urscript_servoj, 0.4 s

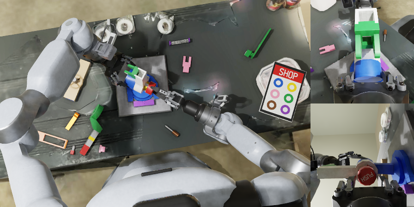R joints -56 65 -20 49 100 -19 -61, 388 -42 120, 60 80 -1, -2 1 -100, 52. L joints 8 -71 51 -45 -5 -21 69, 442 25 122, -35 -45 -82, -80 61 0, 64. Camera 118 1 1500, 16 -3 -99, -18 -98 0
servoj([-0.9830, 1.1298, -0.3550, 0.8518, 1.7382, -0.3283, -1.0592]) # right
rq_move(108) # right
servoj([0.1315, -1.2352, 0.8942, -0.7914, -0.0957, -0.3681, 1.2046]) # left
rq_move(73) # left

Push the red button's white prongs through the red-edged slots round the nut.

servoj([-1.0018, 1.1048, -0.3534, 0.8654, 1.7405, -0.3279, -1.0766]) # right
rq_move(107) # right
servoj([0.1510, -1.1432, 0.9177, -0.9293, -0.1505, -0.2144, 1.1037]) # left
rq_move(192) # left
